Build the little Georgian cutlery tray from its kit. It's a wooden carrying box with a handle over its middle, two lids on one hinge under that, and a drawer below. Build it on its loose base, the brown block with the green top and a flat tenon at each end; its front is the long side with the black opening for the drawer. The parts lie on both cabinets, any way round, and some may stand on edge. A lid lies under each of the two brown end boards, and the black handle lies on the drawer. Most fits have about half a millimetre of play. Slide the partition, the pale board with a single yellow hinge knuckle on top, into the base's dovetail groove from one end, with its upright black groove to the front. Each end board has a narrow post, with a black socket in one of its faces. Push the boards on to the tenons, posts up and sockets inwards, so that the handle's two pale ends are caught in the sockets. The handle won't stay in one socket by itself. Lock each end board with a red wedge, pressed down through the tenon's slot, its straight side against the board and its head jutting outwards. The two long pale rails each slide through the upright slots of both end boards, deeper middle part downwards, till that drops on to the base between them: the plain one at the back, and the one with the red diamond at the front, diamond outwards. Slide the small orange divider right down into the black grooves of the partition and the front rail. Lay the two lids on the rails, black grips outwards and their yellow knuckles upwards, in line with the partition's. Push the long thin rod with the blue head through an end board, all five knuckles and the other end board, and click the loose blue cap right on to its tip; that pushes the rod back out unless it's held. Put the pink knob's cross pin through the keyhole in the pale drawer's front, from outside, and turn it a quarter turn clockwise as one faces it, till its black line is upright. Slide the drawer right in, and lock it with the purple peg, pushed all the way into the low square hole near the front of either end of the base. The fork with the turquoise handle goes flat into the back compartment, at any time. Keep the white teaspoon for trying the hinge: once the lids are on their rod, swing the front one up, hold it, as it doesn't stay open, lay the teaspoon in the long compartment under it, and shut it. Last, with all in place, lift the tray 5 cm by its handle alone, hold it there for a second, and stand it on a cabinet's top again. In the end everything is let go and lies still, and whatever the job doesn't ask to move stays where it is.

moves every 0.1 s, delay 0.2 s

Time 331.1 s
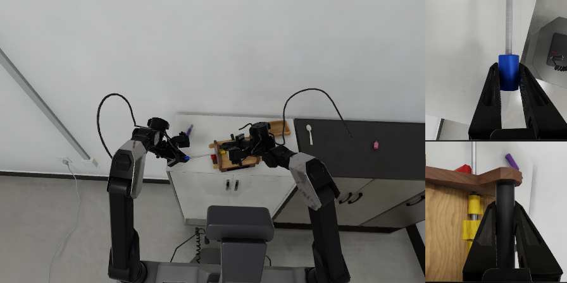C556 R513702387420547537487426566017 L475714378559580513522500402018

R499507497 L496499499
R499507497 L495500499
R499507497 L497500500
R499507497
R499507497
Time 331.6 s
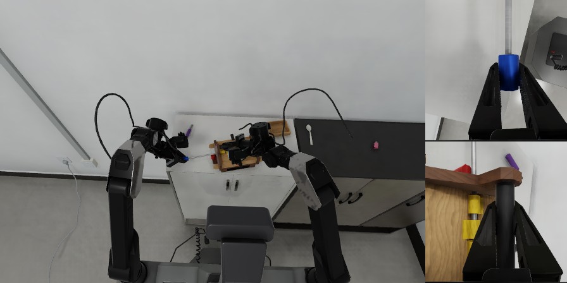C556 R513702387420547537487426566017 L474714378560579512521499402018

R499507497
R499507497
R499507497
R499507497
R499507497
R499507497 L502499501500501501500
R499507497 L505498502499502502500
R499507497 L508498503
R499507497 L510500504
R499507497 L511500503
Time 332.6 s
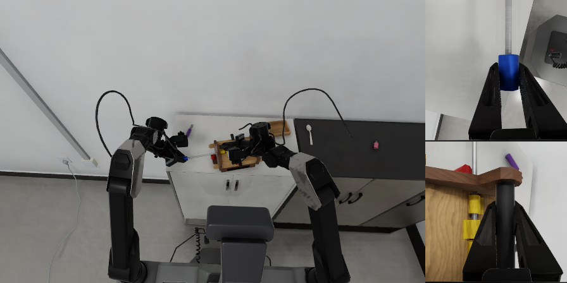C556 R513702387420547537487426566017 L474713378559580511521498402018

R499507497 L511500503
R499507497 L511500503
R499507497 L511500503
R499507497 L511500503
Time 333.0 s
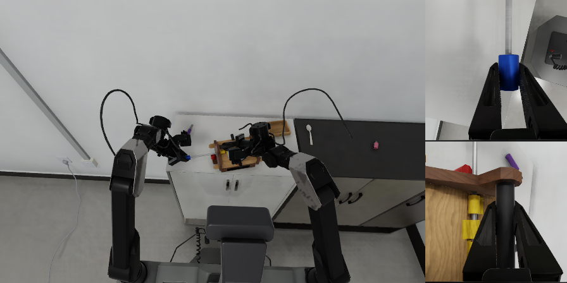C556 R513702387420547537487426566017 L477713378558580511520498402018

R499507497 L512500503
R499507497 L510500503
R499507497 L510500503
R499507497 L510500503
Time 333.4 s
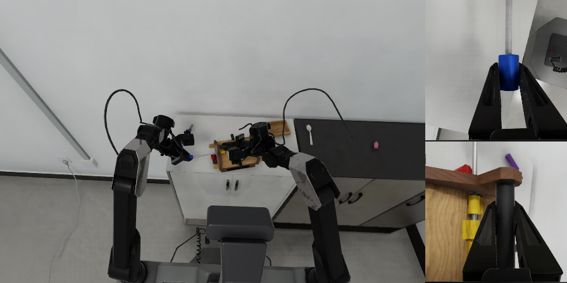C556 R513702387420547537487426566017 L480713379558580511520498402018

R499507497 L511500503
R499507497 L511500503
R499507497 L511500503
R499507497 L512500503
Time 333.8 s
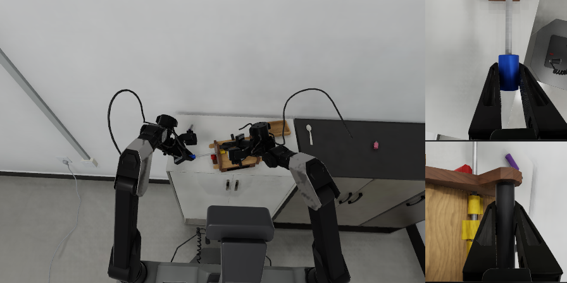C556 R513702387420547537487426566017 L482713380558580510520498402018

R499507497 L512500503
R499507497 L512500503
R499507497 L509500503
R499507497 L509500503
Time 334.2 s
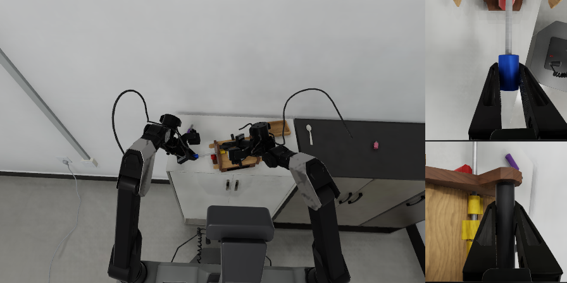C556 R513702387420547537487426566017 L485713380558580510520498402018

R499507497 L509500502
R499507497 L511501503
R499507497 L512501503
R499507497 L512501503
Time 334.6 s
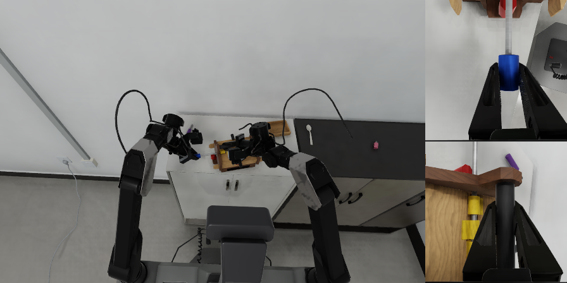C556 R513702387420547537487426566017 L487713381558580510520498402018

R499507497 L512501503
R499507497 L511501503
R499507497 L511501502
R499507497 L511501502
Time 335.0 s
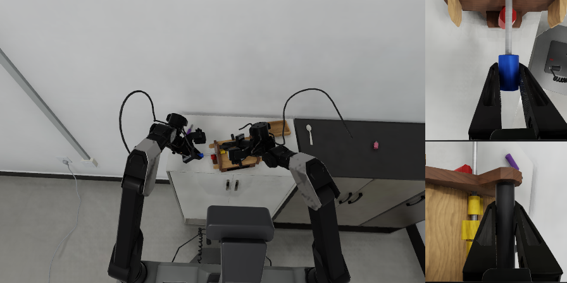C556 R513702387420547537487426566017 L490713381559580510520498402018

R499507497 L511501503
R499507497 L512501503
R499507497 L512501503
R499507497 L511501503
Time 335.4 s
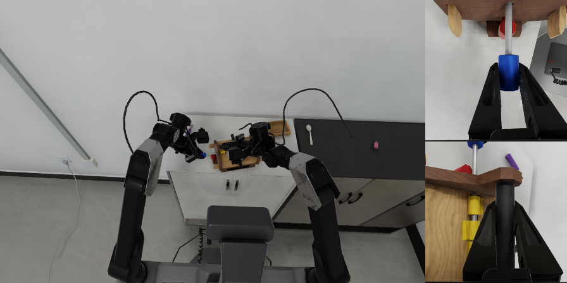C556 R513702387420547537487426566017 L493713382559580510520498402018

R499507497 L511501503
R499507497 L511501503
R499507497 L511501503
R499507497 L508501502
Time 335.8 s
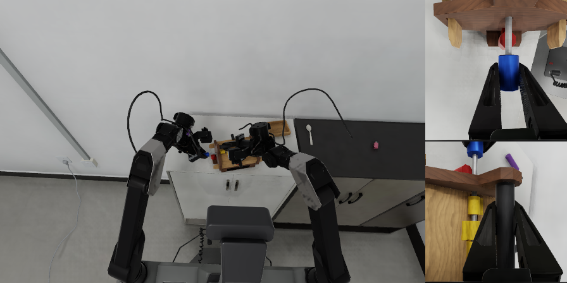C556 R513702387420547537487426566017 L496713382559580510520498402018

R499507497 L508501502
R499507497 L510501502
R499507497 L512501503
R499507497 L512501503
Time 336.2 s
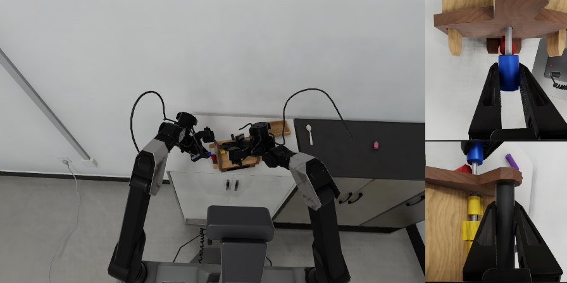C556 R513702387420547537487426566017 L498713383559580510520498402018

R499507497 L511501503
R499507497 L511501503
R499507497 L511501503
R499507497 L511501503
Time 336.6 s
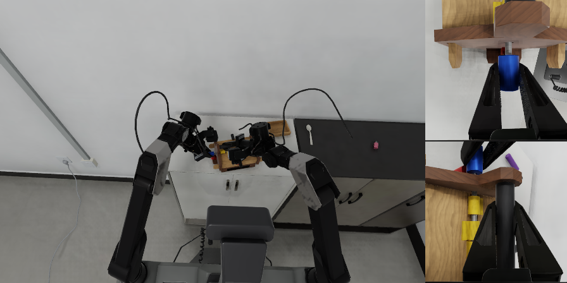C556 R513702387420547537487426566017 L502713383559580510520498402018

R499507497 L508501502
R499507497 L506501502
R499507497 L504501501
R499507497 L504501501
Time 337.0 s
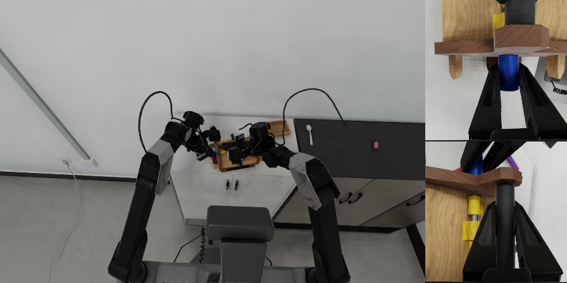C556 R513702387420547537487426566017 L504713384559580510520498402018

R499507497 L503501501
R499507497 L503501501
R499507497 L503501501
R499507497 L503501501
R499507497 L503501501
R499507497498499499522 L502500501500500500490
R499507497498499499522 L501499501
R508494496499500500517
R518475498503501501500
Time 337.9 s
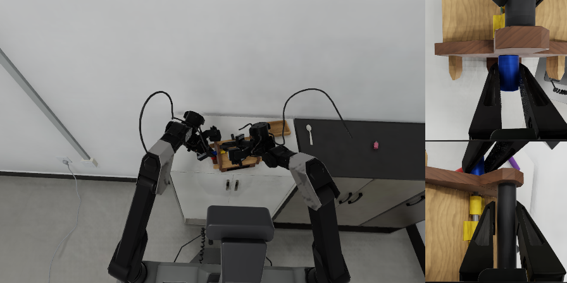C556 R513704387420548536487427567028 L504713384558581510520498402018

R519473499504502502500
R523472498503503502500
R526470497503502501500
R534478498498508498500
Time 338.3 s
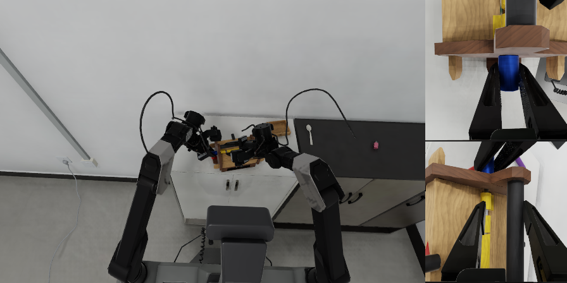C556 R516702383420549534486429568038 L504713384558581510520498402018

R539485501495513495500
R539492502493515493500
R538494502492515493500
R537494502493514494500
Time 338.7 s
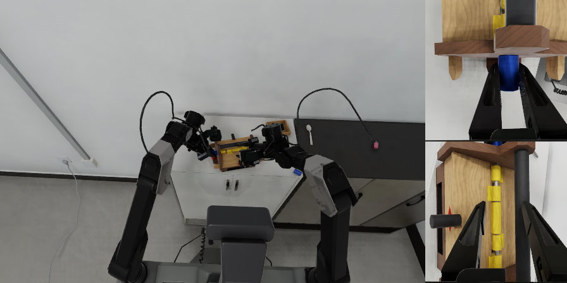C556 R527701380427558537488437576038 L504713384558581510520498402018

R536494503494514494500
R537494504493515493500
R536496503492515493500
R536496504493514493500
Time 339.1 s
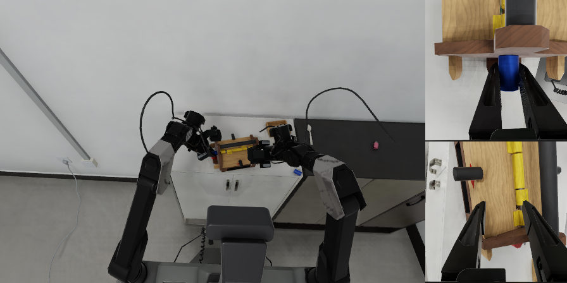C556 R540705378441572537497452588038 L504713384558581510520498402018

R536498504493514493500
R536499504493514493500
R536499504493514493500
R536500504492515493500
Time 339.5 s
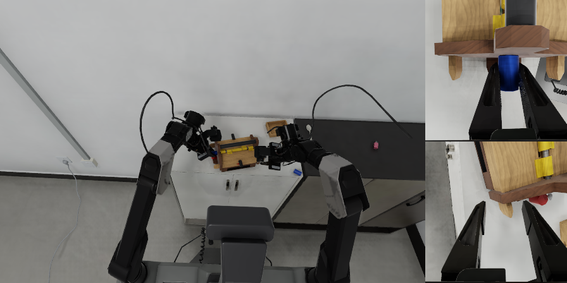C556 R553709376457584534508467594038 L504713384558581510520498402018

R537501504492515492500
R537502504492514492500
R536502504492514493500
R537503504492514492500
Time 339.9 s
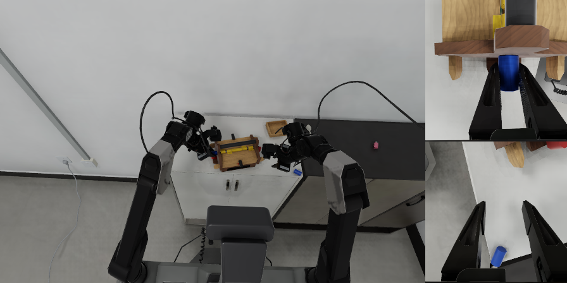C556 R566712373472593525523481595038 L504713384558581510520498402018

R537503504492514492500
R523500506496509496500
R521500507497508496500
R523500505497509495500
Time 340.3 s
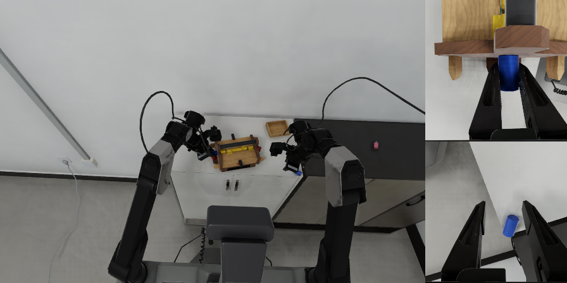C556 R578715372485598514537492593038 L504713384558581510520498402018

R524500505497510495500
R516498506499506497500
R514497506500505498500
R514497506500505497500
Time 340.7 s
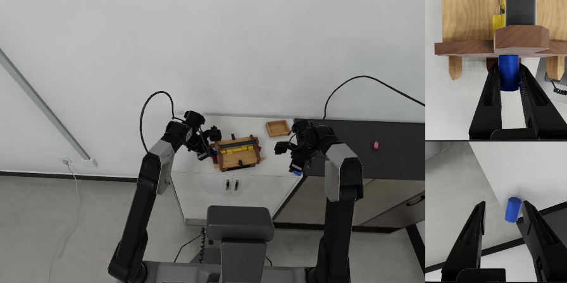C556 R584717371492600506545498589038 L504713384558581510520498402017

R515497506500505497500
R513497506501505498500
R512497506501505498500
R512496506501504498500
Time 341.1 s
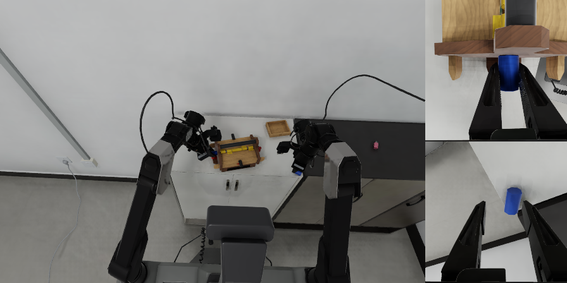C556 R588719370496600501550501587038 L504713384558581510520498402017

R512496506501504498500
R511496506502504498500
R508495507503502499500
R505494507504501500500
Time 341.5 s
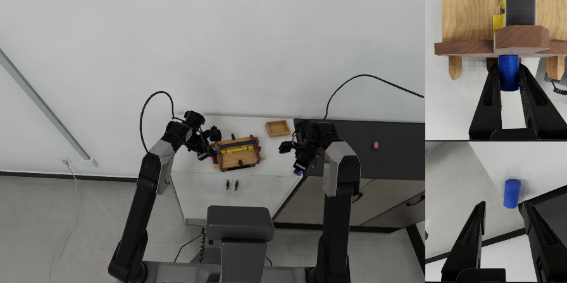C556 R590719369498600497553503585038 L504713384558581510520498402017

R504493507504501500500
R504493507504501500500
R504494507504501500500
R504495505503501500500
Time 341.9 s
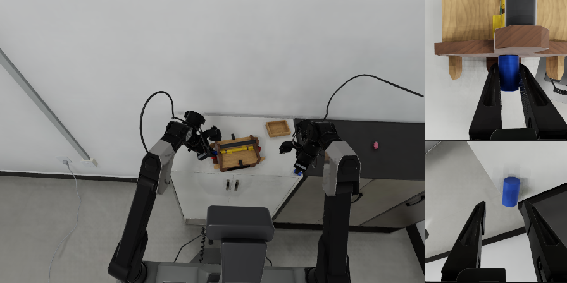C556 R591720370499600497554504584038 L504713384558581510520498402017

R502496503
R501497502
hold
hold
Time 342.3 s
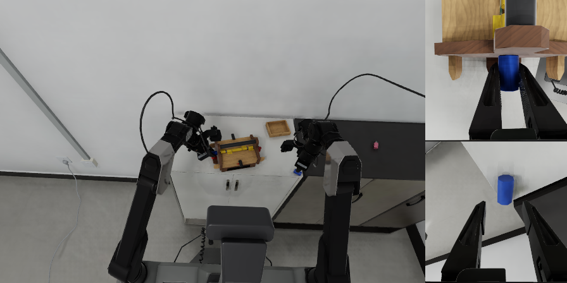C556 R592719371499600498555502584038 L504713384558581510520498402017

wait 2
R500509500
R500516500501500501500
R501518497
R501515497
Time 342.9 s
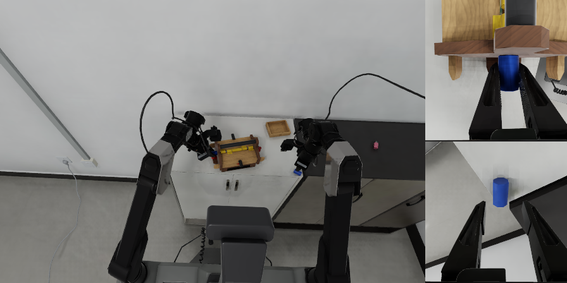C556 R592720372499600501555500584038 L504713384558581510520498402017

R500510498
R499508498
R499508498
R499509498
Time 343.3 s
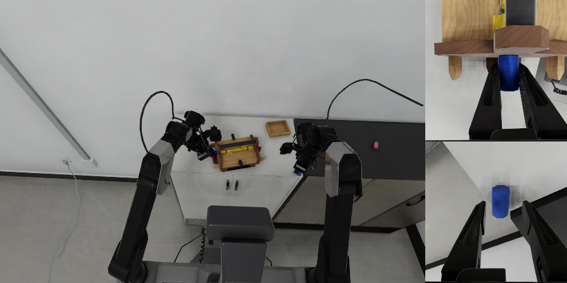C556 R593725372499600501555500584038 L504713384558581510520498402017

R499510498
R499510497
R499509497
R499506497499499501462
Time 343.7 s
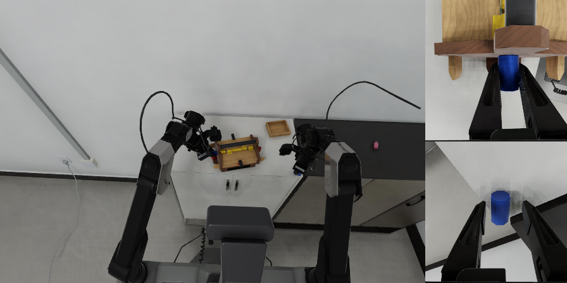C556 R592727372499600502555499584038 L504713384558581510520498402017

R499503498499499501462
R500502498499500501476
R500502498499500500483
R500501498499500500483
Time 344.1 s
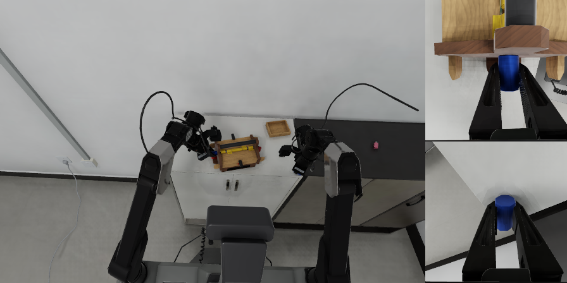C556 R592729372498600501554500584017 L504713384558581510520498402017

R499501498499500500483
R499501499
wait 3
R498487500500502501490
R497474501500503501490
R493477506502510503490
R491486509502516505490
R490494508501518505490
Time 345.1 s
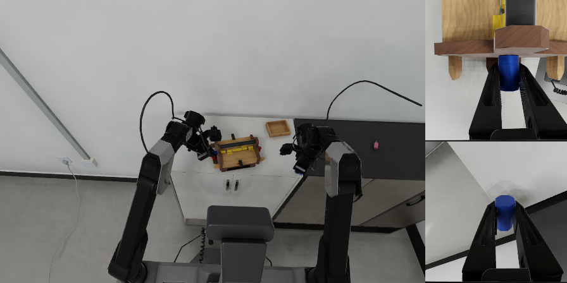C556 R592724371497600500558502581017 L504713384558581510520498402017

R490497508501518505490
R489498508501517506490
R489498508501517506490
R489497509501517505490
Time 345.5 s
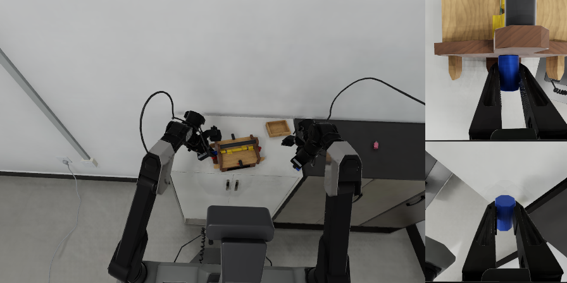C556 R589721374491600503578505563017 L504713384558581510520498402017

R489496509502517505490
R488497508502517505490
R489498506501517506490
R488497505500517506490
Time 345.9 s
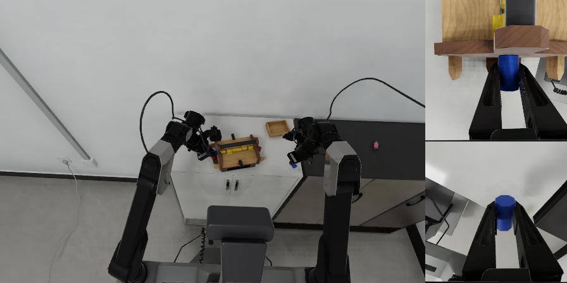C556 R586720377485599508591510540017 L504713384558581510520498402017

R489497506501518505490
R489496507502517505490
R488496507501517506490
R488495507501517506490
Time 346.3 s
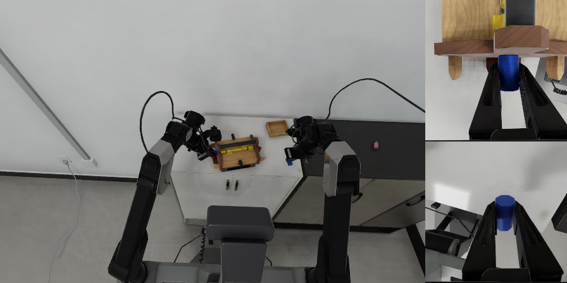C556 R582719380481597513597517515017 L504713384558581510520498402017

R488496507502517505490
R489496506502517505490
R489496506501517505490
R490496506501517505490
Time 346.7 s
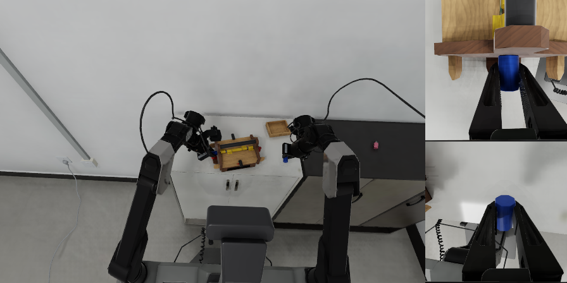C556 R579718383478595520596524489017 L504713384558581510520498402017

R489496507502517505490
R489496506501517505490
R489496506501517505490
R489496507502517504490
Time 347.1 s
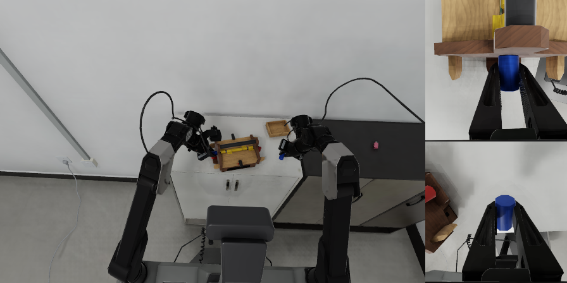C556 R576717386477594527588532464017 L504713384558581510520498402017

R489497506502518504490
R488496506501517505490
R488496506501517505490
R489496508502517505490
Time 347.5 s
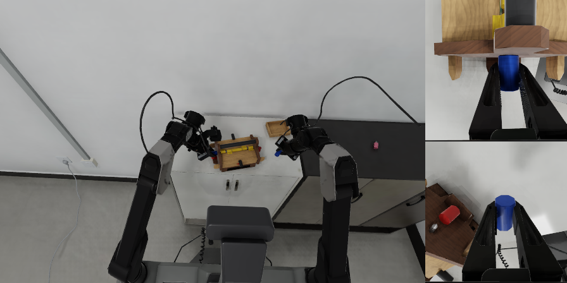C556 R572716389480592534573537443017 L504713384558581510520498402017

R488497508502517505490
R488497507501517505490
R488497506501517505490
R488497507502517505490
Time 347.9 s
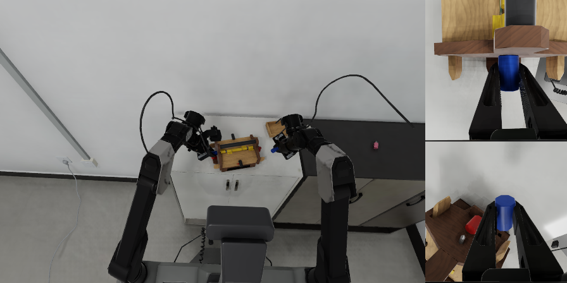C556 R569715392483590540552543426017 L504713384558581510520498402017

R488497508502517505490
R488497507501517505490
R488498506501516504490
R491499504500509502490
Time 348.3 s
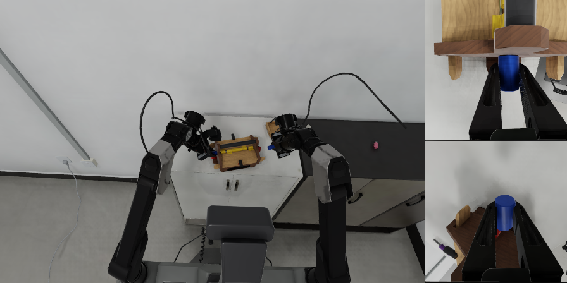C556 R566713394488588545527547416017 L504713384558581510520498402017

R491501500
R492501500
R490501498
R489500498
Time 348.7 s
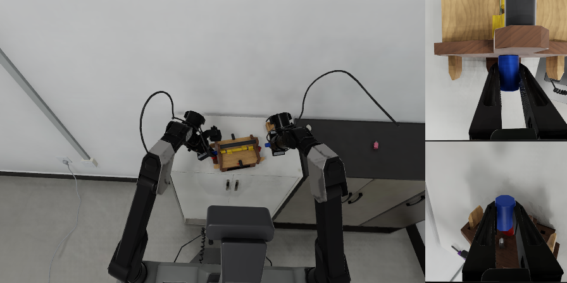C556 R564713396491588547516548414017 L504713384558581510520498402017

R491500498
R494500499
R497500500
R498500500
